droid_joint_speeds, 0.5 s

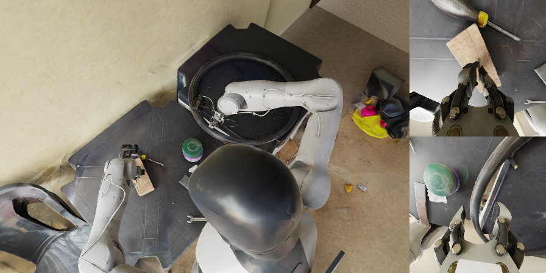R joints -125 36 118 -103 24 8 47, 458 -313 162, 29 13 -95, 39 -92 -1, 62. L joints 5 -68 1 -67 8 2 -63, 540 92 65, 19 -18 -97, -66 -75 0, 1. Camera 59 127 1198, 32 -31 -90, -69 -72 0

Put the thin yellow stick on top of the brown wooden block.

[0.00, 0.00, 0.00, 0.00, 0.00, 0.00, 0.00, 0.47, 0.03, -0.03, 0.01, 0.05, 0.00, 0.04, 0.03, 1.00]
